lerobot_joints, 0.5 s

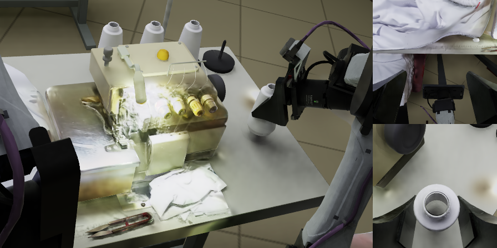R joints -39 113 75 -29 -61 -65, 402 -362 88, 69 57 -44, 64 -77 0, 55. L joints 11 85 110 -87 5 9, 273 254 317, 48 0 -88, 0 -100 1, 87. Camera -223 226 714, 63 -42 -66, -37 -90 22
{"right_j1.pos": -38.7, "right_j2.pos": 113.0, "right_j3.pos": 74.6, "right_j4.pos": -29.1, "right_j5.pos": -61.4, "right_j6.pos": -64.9, "right_grip.pos": 63, "left_j1.pos": 11.1, "left_j2.pos": 85.3, "left_j3.pos": 110.4, "left_j4.pos": -87.3, "left_j5.pos": 5.3, "left_j6.pos": 9.4, "left_grip.pos": 100}

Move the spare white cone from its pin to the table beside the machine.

{"right_j1.pos": -39.0, "right_j2.pos": 112.8, "right_j3.pos": 72.0, "right_j4.pos": -28.5, "right_j5.pos": -64.5, "right_j6.pos": -66.6, "right_grip.pos": 17, "left_j1.pos": 11.1, "left_j2.pos": 85.3, "left_j3.pos": 110.4, "left_j4.pos": -87.3, "left_j5.pos": 5.3, "left_j6.pos": 9.4, "left_grip.pos": 100}
